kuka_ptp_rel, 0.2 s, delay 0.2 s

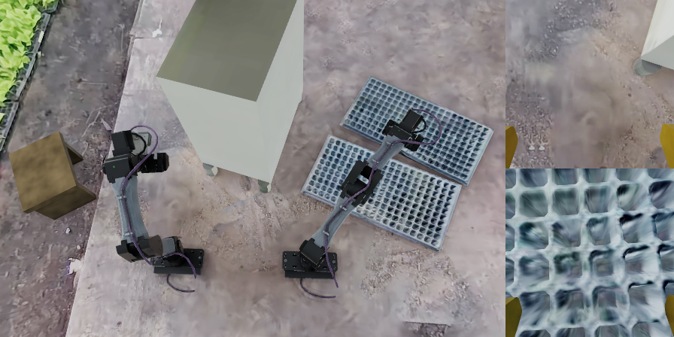R joints -37 148 130 -37 -3 -3, 507 -627 53, 49 -31 -82, -55 -83 -1, 93. L joints 14 77 97 -83 6 11, 273 300 314, 47 2 -88, 3 -100 0, 93. Camera -247 -204 1463, 39 12 -91, 5 -99 -11

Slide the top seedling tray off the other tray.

R: PTP_REL {A1 -1.99, A2 -2.78, A3 -3.33, A4 -0.23, A5 1.52, A6 3.19}
